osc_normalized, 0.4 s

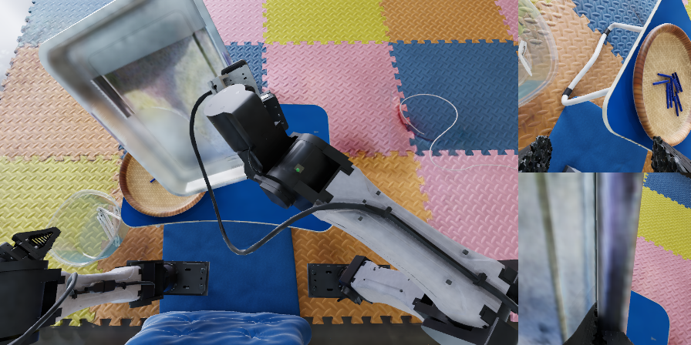R 324 25 304, 84 17 -52, 34 -90 27, 3. L 80 464 128, 67 -21 -71, 44 -65 62, 64. Camera 42 1 736, 32 0 -95, 2 -100 0

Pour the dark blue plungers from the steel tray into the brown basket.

[-0.064, -0.358, -0.387, 0.128, 0.591, -0.128, 1.00, 0.000, 0.000, 0.000, 0.000, 0.000, 0.000, -0.37]
